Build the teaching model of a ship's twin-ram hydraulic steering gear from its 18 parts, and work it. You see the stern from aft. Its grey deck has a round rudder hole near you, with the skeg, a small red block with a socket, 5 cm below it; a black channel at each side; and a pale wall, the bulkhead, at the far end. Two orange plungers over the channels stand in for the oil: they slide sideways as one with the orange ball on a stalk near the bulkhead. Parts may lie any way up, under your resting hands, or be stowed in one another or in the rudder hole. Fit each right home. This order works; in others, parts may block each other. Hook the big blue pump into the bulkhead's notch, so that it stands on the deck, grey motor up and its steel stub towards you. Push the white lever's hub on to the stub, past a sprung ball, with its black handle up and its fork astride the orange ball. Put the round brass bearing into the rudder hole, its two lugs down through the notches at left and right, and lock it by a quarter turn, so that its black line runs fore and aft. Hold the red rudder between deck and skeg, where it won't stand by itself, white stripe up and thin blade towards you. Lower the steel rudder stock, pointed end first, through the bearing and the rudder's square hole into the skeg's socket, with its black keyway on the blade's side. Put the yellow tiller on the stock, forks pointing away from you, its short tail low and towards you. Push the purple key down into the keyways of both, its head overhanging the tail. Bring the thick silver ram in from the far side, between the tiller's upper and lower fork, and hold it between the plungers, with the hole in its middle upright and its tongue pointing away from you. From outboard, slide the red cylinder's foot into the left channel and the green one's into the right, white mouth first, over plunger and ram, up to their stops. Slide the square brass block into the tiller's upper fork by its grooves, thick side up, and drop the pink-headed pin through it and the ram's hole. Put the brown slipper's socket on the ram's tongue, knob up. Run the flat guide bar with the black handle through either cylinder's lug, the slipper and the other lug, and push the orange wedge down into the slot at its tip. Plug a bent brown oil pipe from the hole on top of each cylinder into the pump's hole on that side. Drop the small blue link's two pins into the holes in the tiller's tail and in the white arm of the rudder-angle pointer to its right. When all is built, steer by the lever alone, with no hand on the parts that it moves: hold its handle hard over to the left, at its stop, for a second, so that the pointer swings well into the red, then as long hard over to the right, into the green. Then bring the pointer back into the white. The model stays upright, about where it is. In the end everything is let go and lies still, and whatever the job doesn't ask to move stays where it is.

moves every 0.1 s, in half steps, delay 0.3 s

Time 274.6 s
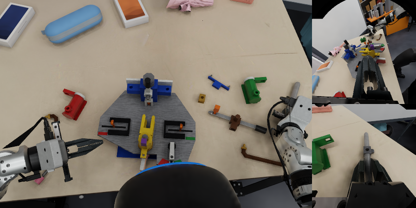C562 R600671336539552576589499455016e581633258 L474630296592519534525538411000e431595249

R447436506514458500490
R449438505514460500490
R449438505514460500490
R449440505514460502490
R449442505514462500490
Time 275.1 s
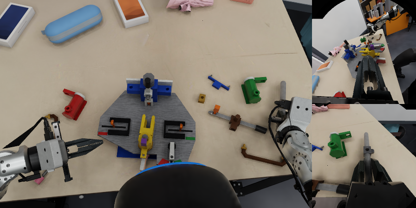C562 R590665333517554582598499481016e586627252 L474630296592519534525538411000e431595249

R449444503514462500490
R449444503514462500490
R449444503514460500490
R447446502514460500490
R447450500512460500490
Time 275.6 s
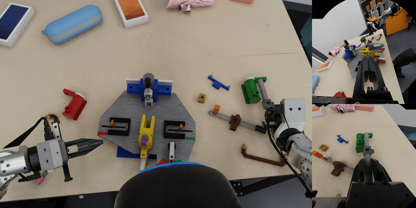C562 R580661330493554584600501508016e589622249 L474630296592519534525538411000e431595249

R446454498512460500490
R444454498512458500490
R440456495512456500490
R438458493512454500490
R436462493512454500490
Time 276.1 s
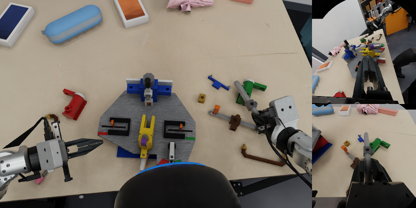C562 R568656327467554577592503538016e590617249 L474630296592519534525538411000e431595249

R436464493510454499490
R437466491510454499490
R441470491508456499490
R445474490508460501490
R449476493508464501490
